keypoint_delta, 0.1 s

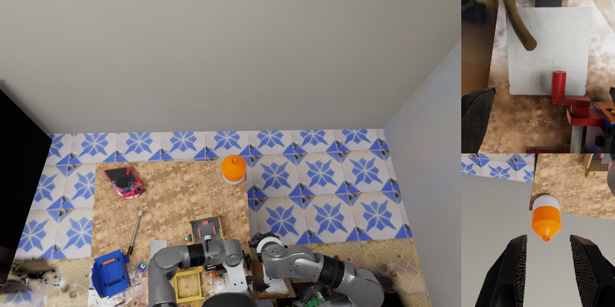R 100 861 176, -9 86 50, -98 1 -19, 29. L 30 1095 105, 8 97 -24, -97 2 -23, 81. Camera 1146, 1 90 44, 100 -2 0

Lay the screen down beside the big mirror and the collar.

R500500500495500500504500502 L503502499496499500504501504
